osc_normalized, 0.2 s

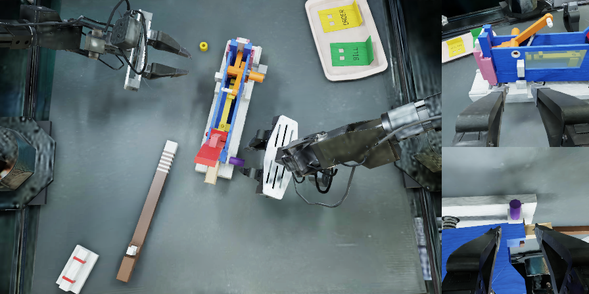R -27 -45 76, 14 49 -86, -96 30 2, 36. L 161 70 132, -16 -94 -29, -97 20 -10, 24. Camera -199 8 874, 24 0 -97, -4 -100 -1

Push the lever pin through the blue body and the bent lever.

[0.010, -0.046, 0.078, 0.041, 0.065, -0.086, -0.20, -0.021, -0.064, -0.050, 0.004, 0.018, -0.052, 0.21]
